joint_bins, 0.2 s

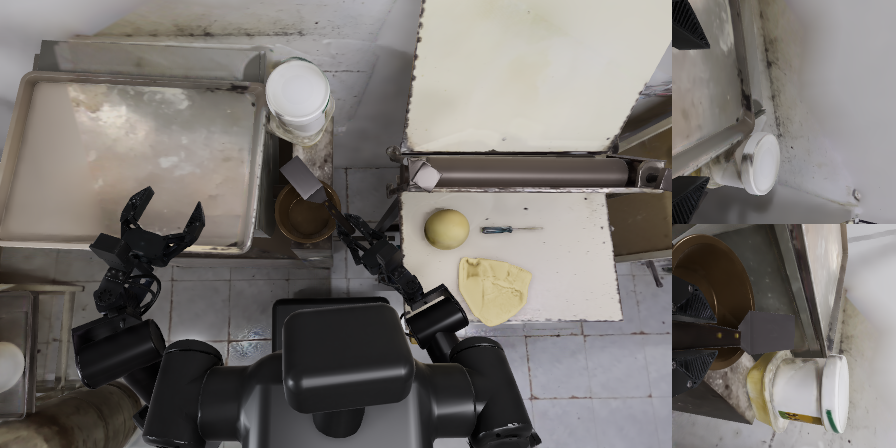R joints 33 -22 17 -135 -2 19 15, 338 -29 101, 72 61 -33, 64 -77 -1, 25. L joints 23 8 51 -162 27 62 -41, 369 325 298, 92 -28 -28, -30 -95 -1, 103. Camera 158 11 1068, 18 -2 -98, -1 -100 2

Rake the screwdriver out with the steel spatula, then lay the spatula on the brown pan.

128 128 128 128 128 128 128 0 128 128 128 128 128 128 128 255
